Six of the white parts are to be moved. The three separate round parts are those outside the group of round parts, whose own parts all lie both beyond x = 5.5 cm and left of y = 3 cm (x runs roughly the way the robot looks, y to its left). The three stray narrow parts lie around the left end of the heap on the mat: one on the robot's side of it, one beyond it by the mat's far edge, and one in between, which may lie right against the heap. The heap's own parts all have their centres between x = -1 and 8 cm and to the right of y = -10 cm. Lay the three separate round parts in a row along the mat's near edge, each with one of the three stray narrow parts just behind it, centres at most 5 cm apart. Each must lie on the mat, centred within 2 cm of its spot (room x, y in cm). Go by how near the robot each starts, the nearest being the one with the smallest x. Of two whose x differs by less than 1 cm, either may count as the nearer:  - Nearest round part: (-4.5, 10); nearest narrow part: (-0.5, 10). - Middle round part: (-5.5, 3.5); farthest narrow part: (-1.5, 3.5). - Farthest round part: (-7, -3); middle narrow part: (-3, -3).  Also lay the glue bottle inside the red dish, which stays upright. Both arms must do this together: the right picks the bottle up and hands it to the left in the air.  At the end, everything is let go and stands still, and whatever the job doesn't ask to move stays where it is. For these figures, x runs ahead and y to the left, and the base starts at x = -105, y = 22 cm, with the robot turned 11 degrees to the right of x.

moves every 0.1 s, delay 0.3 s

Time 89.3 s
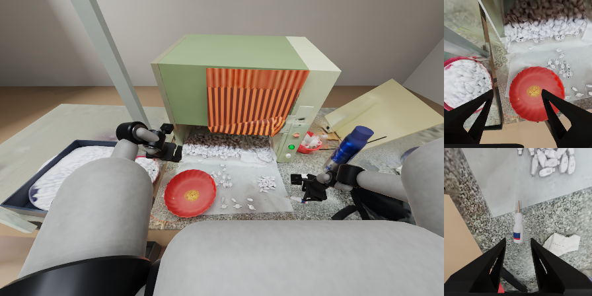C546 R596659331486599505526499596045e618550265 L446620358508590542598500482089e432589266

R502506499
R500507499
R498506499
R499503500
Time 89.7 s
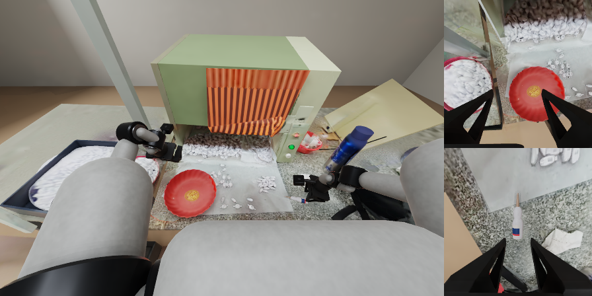C546 R599661330487599504527499596045e618550265 L446620358508590542598500482089e432589266

R500499501
R500498501
R500498500
hold
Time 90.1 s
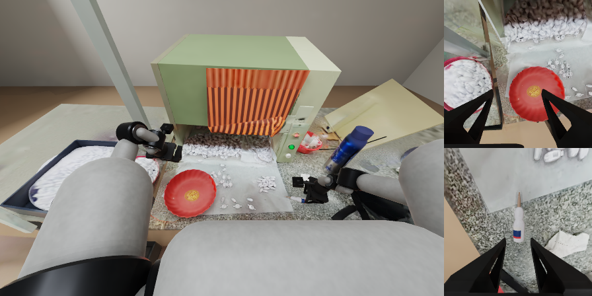C546 R599663330487599504527500596045e618552265 L446620358508590542598500482089e432589266

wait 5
R500506501
R499514501500501500500
R498518500
R496517498
R497511499
R499506501
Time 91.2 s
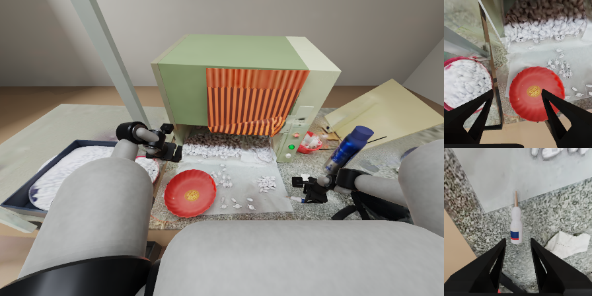C546 R599666330488599504527499596045e617554266 L446620358508590542598500482089e432589266

R499503500500500500470
R500501500500500500470
R500501499500500500482
R500500500500500500492
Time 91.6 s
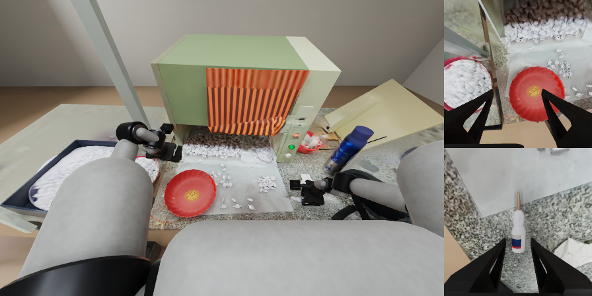C546 R599670330487599504527500596039e616558266 L446620358508590542598500482089e432589266

R500500499500500500492
R500501499500500500492
R500494499
R500488499
R500473500
R502461499
R505469502
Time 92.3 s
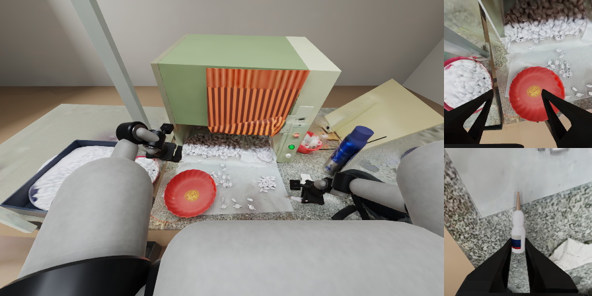C546 R598670330487599504527500596024e616557266 L446620358508590542598500482089e432589266

R507484505
R502496499
R500499497
R501499498
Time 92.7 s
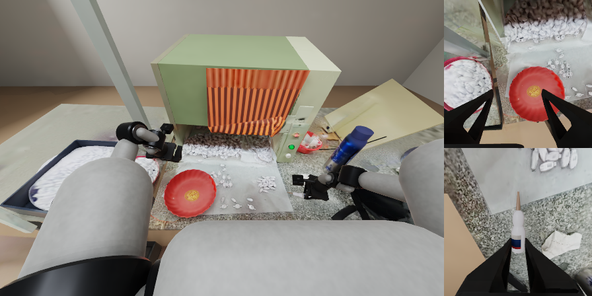C546 R598660331486599505526499596024e618550265 L446620358508590542598500482089e432589266

R501499498
R500499498
hold
hold
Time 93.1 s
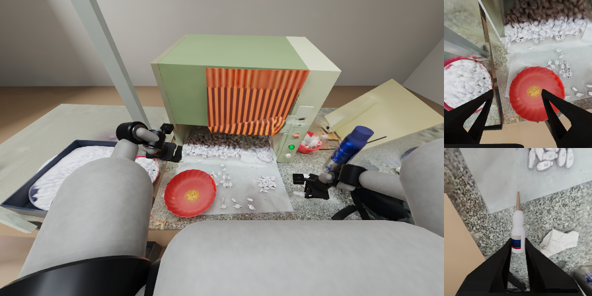C546 R598659331487599505527498596024e619549265 L446620358508590542598500482089e432589266

hold
hold
R498485500502500507490 L509498495504505496465
R495470500503499514490 L517498490508511492465
R489465503505498516490 L520501483509513490479
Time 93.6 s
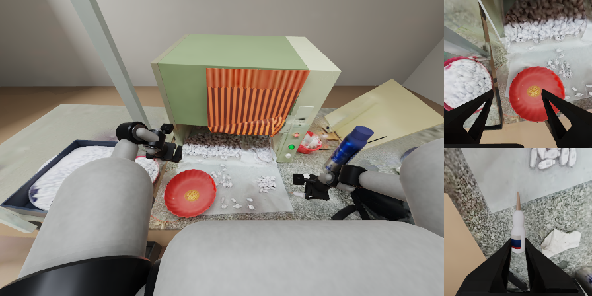C546 R598660331487599505527499596024e619549264 L446620358508590542598500482089e431588265

R482468504506499515490 L519503481508512491500
R482480503504499510490 L515504485504508494500
R479484504504499510490 L514503486505508494500
R472483503504499513490 L518498488509510492500
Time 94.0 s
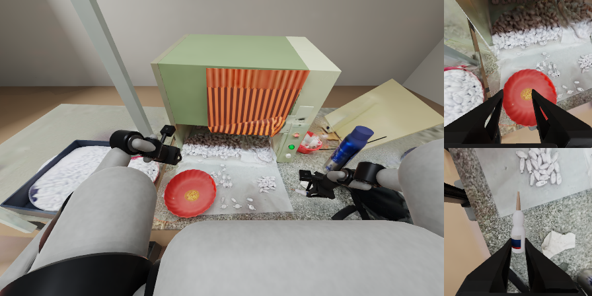C546 R595650329469595507527502596024e621542262 L453619355524583551595491469052e424584256

R476486503504499510490 L515502488505508495500
R475489501504499511490 L515505485504507494500
R470488501504499514490 L519500487508510492500
R476491500503499511490 L515502488505508494500e494490482
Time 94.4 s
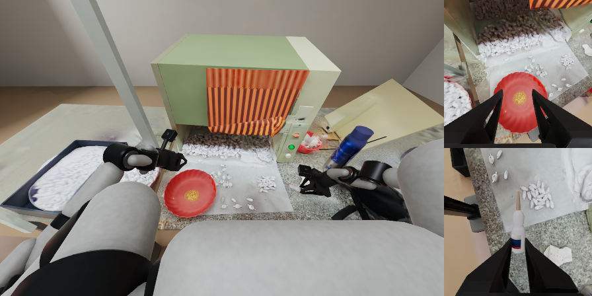C546 R585644330454588510526502597023e621539261 L459619350539574555589485457053e420582245

R474491501504499511490 L515504486504508494500e495490483
R466489502505499514490 L518499486508510492500
R473491501503499511490 L516501487506508494500
R471491501503499512490 L516504485505508494500
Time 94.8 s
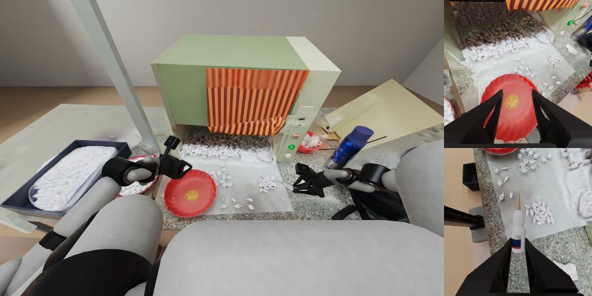C546 R576641329442580513524502597023e621540260 L465619346551565556582481446053e419581238

R465488502505500515490 L520498486509510492500
R472491502504500512490 L515500488506508494500
R472491501503499512490 L515502487505508494500e499495492
R467487503505499515490 L519497488509510492500e499496493
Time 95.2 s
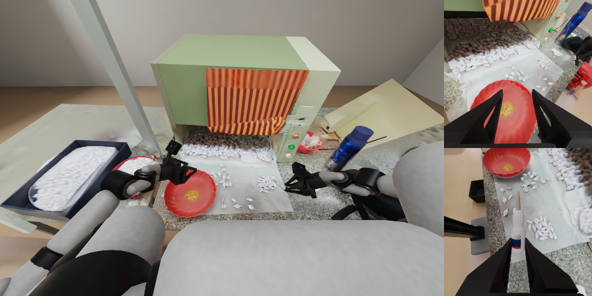C546 R567638329431571514523503597023e621542260 L471619342562555556575480437053e419580232

R473489503504500512490 L514502488505508495500
R474491501503500511490 L515505487504508494500
R469488503505500514490 L519500487508510492500
R473490503504500512490 L514500490506507494500
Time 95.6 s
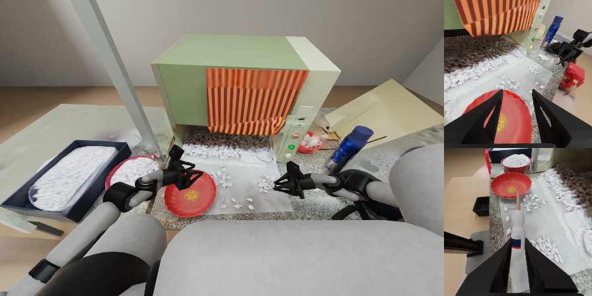C546 R553634329418555517521502598023e620549260 L479617337575539553563481424053e420580228

R474492502503500512490 L514500491506507494500
R470489504504500514490 L520498491508510492500
R475491504504500512490 L516499493506508494500
R473491502504499512490 L514494498508507495500
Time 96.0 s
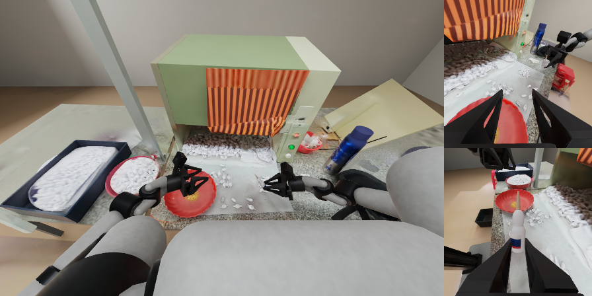C546 R543632328411542517520502598023e619555260 L485618333583529547554482417053e421581226

R472490505504500514490 L519494497510510493500e502505514
R475490504504500512490 L516496497507508494500e501503513
R476492503503500511490 L510495503507506495500
R480493506504500510490 L511493503508507494500
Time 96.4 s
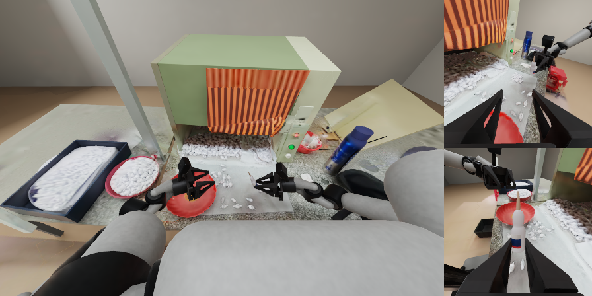C546 R532629329405525518519501598023e615564260 L493618329591515538540486409053e422583229

R481493506503500510490 L512496501506507494500
R484494503503500509490 L508495503505505496500
R489495504503501507490 L507495503505504497500
R491496504503501507490 L507496502505504497500
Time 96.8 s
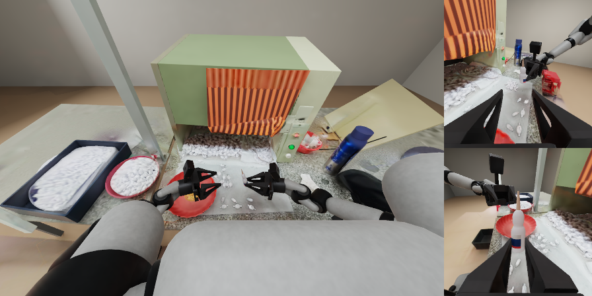C546 R524628330403512519519501598023e611573260 L498617328595505530530490405053e424586233

R491495503503500506490 L507497502504504497500
R492496504502501506490 L506496502504504497500
R493495504502501506490 L505496502504504497500
R493495504502501506490 L506497501504504497500
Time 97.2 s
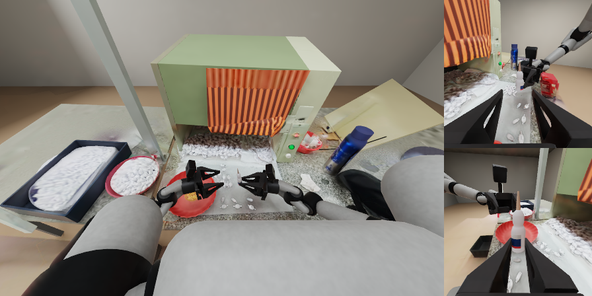C546 R518627331402501518518500598023e606580260 L501617329597497524523494403053e427589236

R494496504502500505490 L505497501504504497500
R497496504502501503490 L503497501503502499500
R500496504 L501498501
R501496503 L501498501
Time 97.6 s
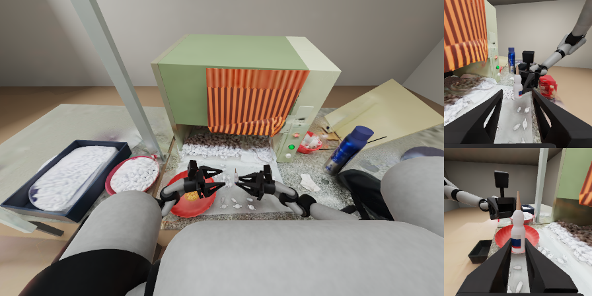C546 R515626331402494517517501599023e603584260 L503616329598492518518498402053e430592238

R501496503 L501498501
R502497503 L501498500
R501497502 L501498500
R500498501
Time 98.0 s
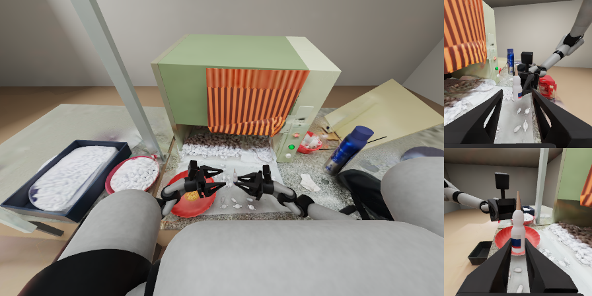C546 R514626331402493517517501599023e602585260 L504616329598492517517499402053e431593239

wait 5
L510498503
L518497505
L518496506
L509497505
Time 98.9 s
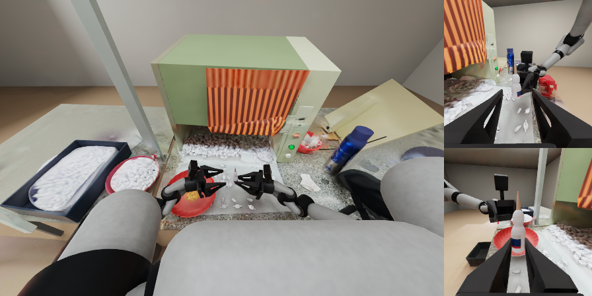C546 R515625332402492518518500598023e602585260 L504616329598492517517500401053e431593239

L508497504
L509498503
L510498503
L507498503
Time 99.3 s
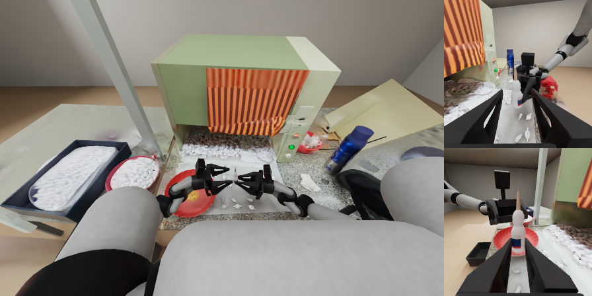C546 R515625332402492518518499598023e602585260 L510615331598491517517500401053e433595241

L507499503
L507499503
L507499503
L504499502
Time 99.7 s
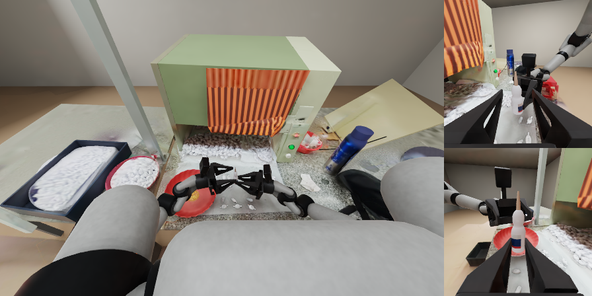C546 R515625332402492518518499598023e602585260 L514615331598491517517500401053e435596242

L502500501499500500460
L500501501499500500460
L500500501499500500469
L500500500499500500489
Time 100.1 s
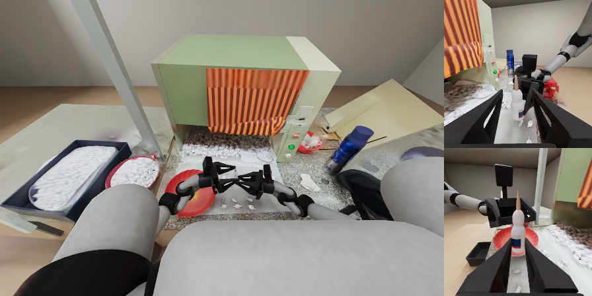C546 R515625332402492518518500598023e602585260 L516614332598491517517500401047e436596242

L500500500499500500490
L500500500499500500490
hold
hold
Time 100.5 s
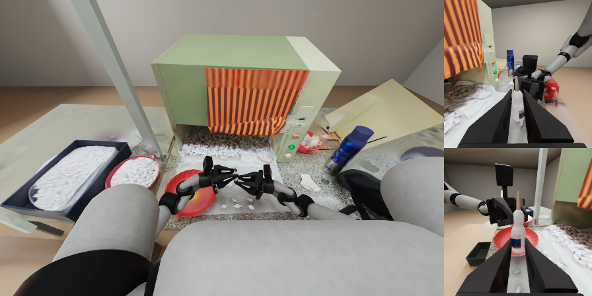C546 R515625332402492518518500598023e602585260 L516614332598491517517500401020e436596243

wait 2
R500498500
R500498500
R500499500500499500528
R500499500500499500528
R500499500500500500520
hold
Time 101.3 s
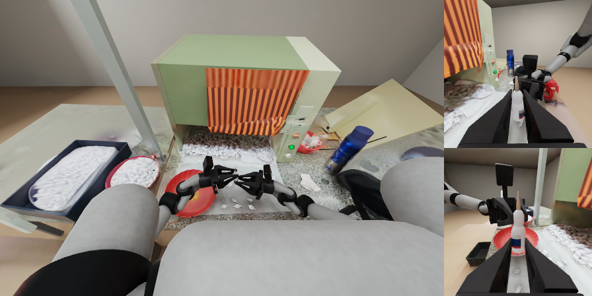C546 R515626332402492518518500598023e602585260 L516614332598491517517500401020e436597243

hold
hold
hold
R515500497 L493500499500500502490
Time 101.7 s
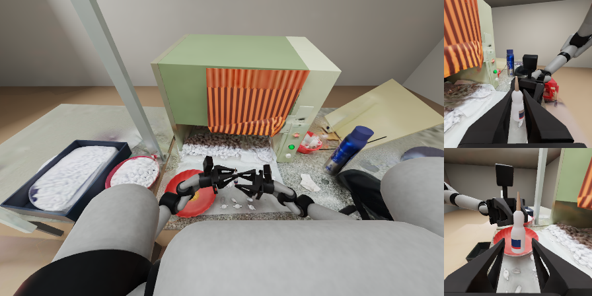C546 R515626332402492518518500598049e602585260 L516615332598491517517500401020e436596242

R529501495 L487501497499500504490
R527504495 L488500498499500504490
R527507492499500499540 L486503498498500508490
R531505490499500500540 L482505499497499512490
R533505492499500499527 L481505500497499513490
R534506493499500499508 L481508500496499513490
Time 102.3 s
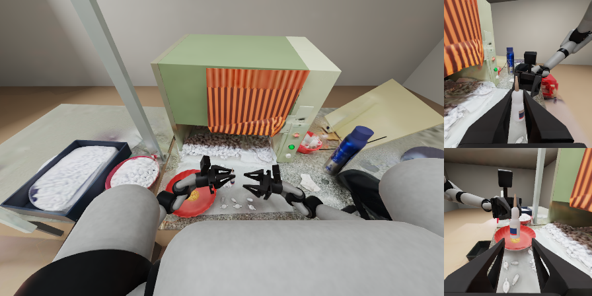C546 R523625331402491518518499598056e605582259 L513615332599496517517500401020e433594242

R534505491 L477511501496499515490
R527505493 L481508501497499512490
R523505493 L482509501497499513490
R524503493 L477513503496499517490
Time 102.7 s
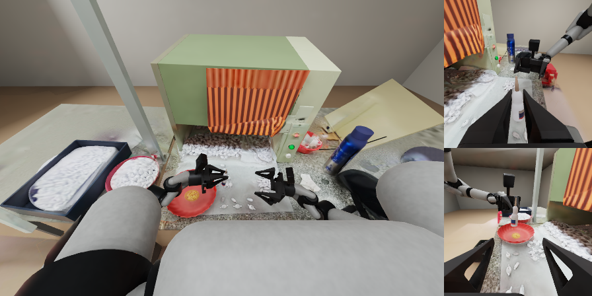C546 R535626329402491518518499598089e608580256 L505618332597515518518499402020e425588242

R519504495 L471517506496499521490
R507503496 L473516506496499521490
R500500497 L473514508497499520490
R499499497 L472515510497500520490e488476518
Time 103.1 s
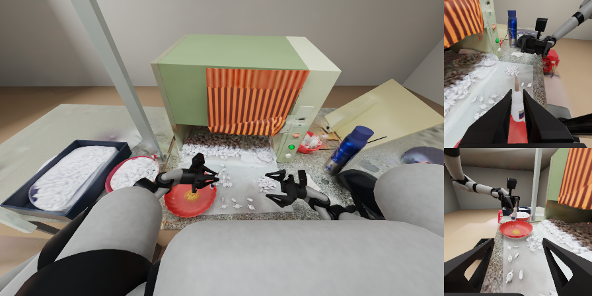C546 R545627327402491518518499598089e610578255 L497624333592536517520497402020e419580244

R499500498 L473516510497500521490e491478519
R500500497 L473515510497499521490
R500499498 L472516510497499521490
L474517509497499520490
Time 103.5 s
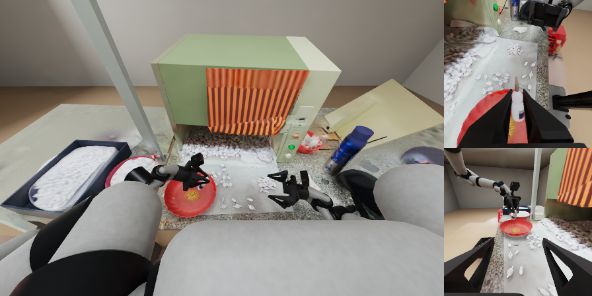C546 R546628327402492518518499598089e610578255 L487631335578561514521497402020e414572249

L476518509496500520490
L479518509496500519490
L483518509497499518490
L485518509498499517490
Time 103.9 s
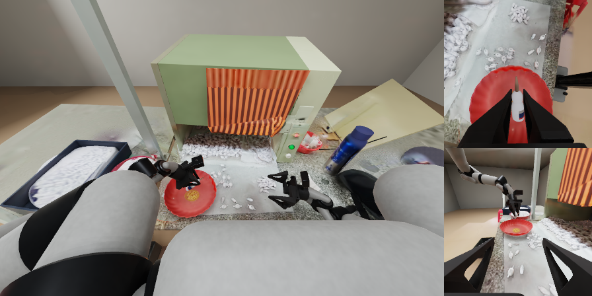C546 R546628326402492518518499598089e610578255 L475640337555583511523498403020e413568255

L493511506498500511490
L497508505498500510490
L496509505498500511490
L498510504498499510490
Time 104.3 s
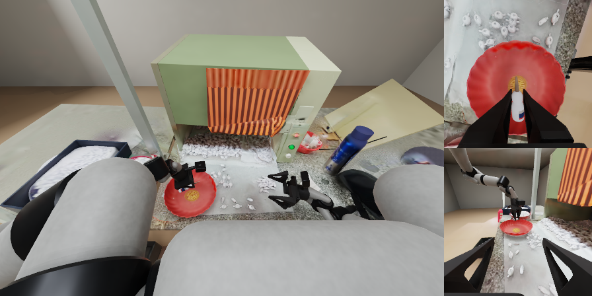C546 R547628326402492518518499598089e610578255 L468649339534594507524499403020e416570261

L498506505499499507490
L500504504499500506490
L499504502499500507490
L501504502499500507490
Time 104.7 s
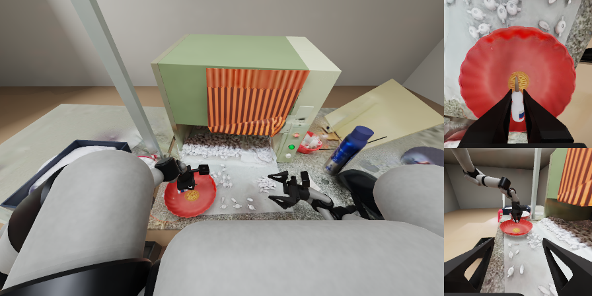C546 R547628326402492518518500598089e610578254 L467655339519598504525499403020e420573266

L500504503499500507490
L500503503499500507490
L500502503499500506490
L501499503
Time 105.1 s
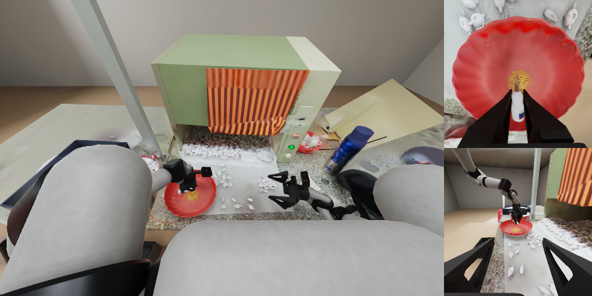C546 R547628326402492518518500598089e610578254 L466658339510600502525499403020e423574269

L500497503
L499498502
L500498501
L500498501
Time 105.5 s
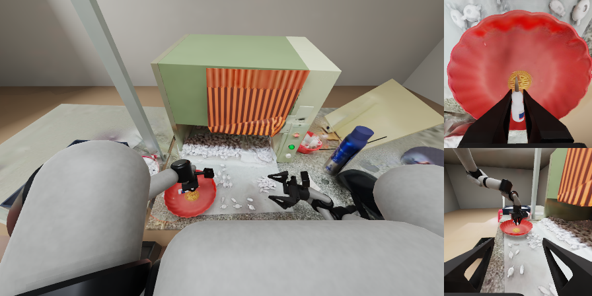C546 R547628326402492518518500598089e610578254 L466659340504600501525500403020e425575272

L500498501
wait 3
L501508497
L503515496
L505517494
L505512495
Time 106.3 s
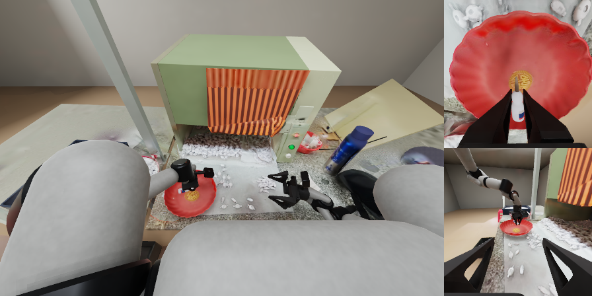C546 R547628326402492518518499598089e610578254 L466659340503600501525500403020e425575272

L503509498
L501509500
L502510499
L502509499
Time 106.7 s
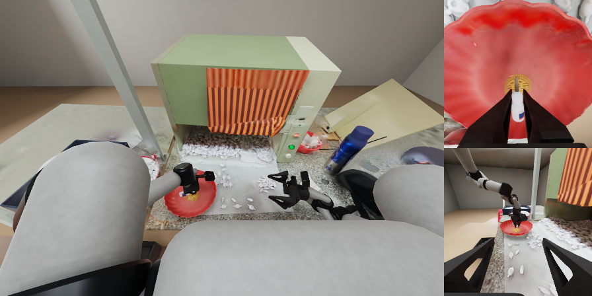C546 R547628326402492518518499598089e610578254 L467664339503600500525499403020e427577272

L502507500
L501505501
L501505501
L500505501
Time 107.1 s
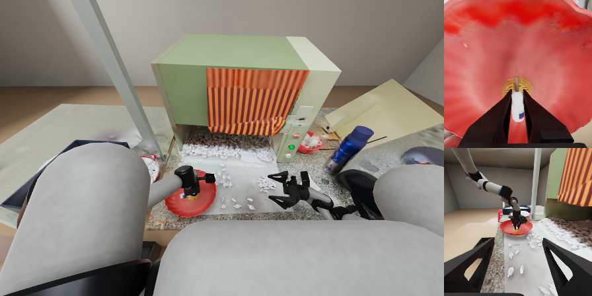C546 R547628326402492518518499598089e610578254 L467667338503600500525499403020e428579271

L500503501501500499516
L500501502501500499516
L500500502501500500513
hold
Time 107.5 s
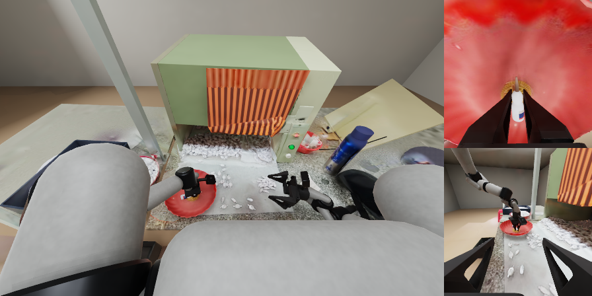C546 R547628326402492518518499598089e610578254 L468670338503600499525499403021e429580271

hold
hold
hold
hold
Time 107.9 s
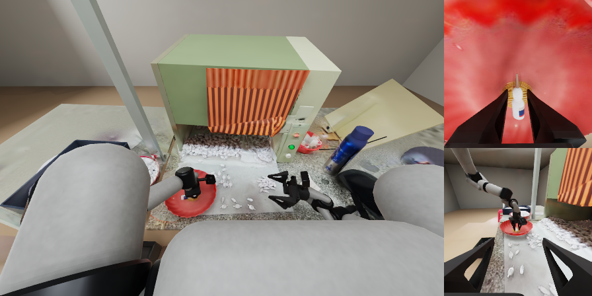C546 R547628326402492518518499598089e610578254 L468670338503600500525499403034e429580271

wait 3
L500484500501500499500
L500468500
L500455500501499493540
L495451500502499489540
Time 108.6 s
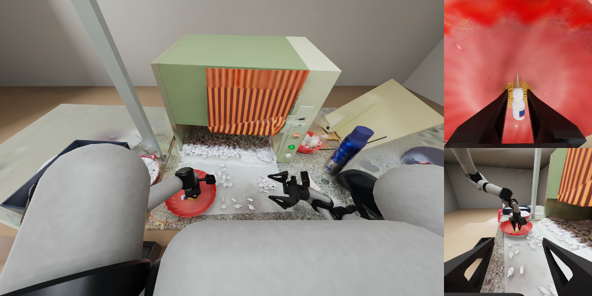C546 R547628326402492518518499598089e610578254 L468669338503600501524500403034e428580271

L493457499503499488540
L497469493501500488522
L499486492499501493510
L498497494
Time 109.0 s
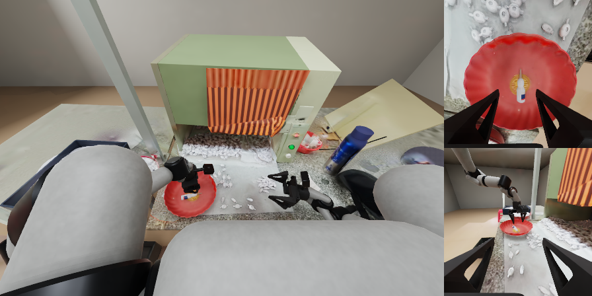C546 R547628326402492518518499598089e610578254 L469652341516599506526502403073e422573268

L501500496
L501499497
L501499498
L501499498
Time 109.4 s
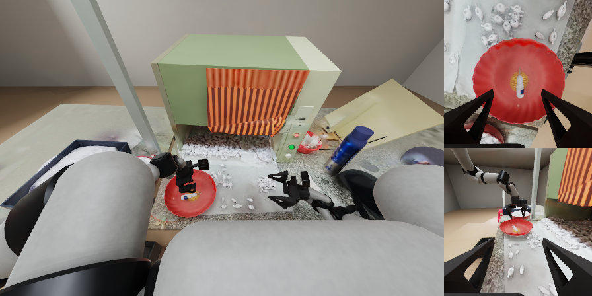C546 R547628326402492518518499598089e610578254 L468646340523597507525501403088e417570264

L501499498
L500499498
hold
hold
hold
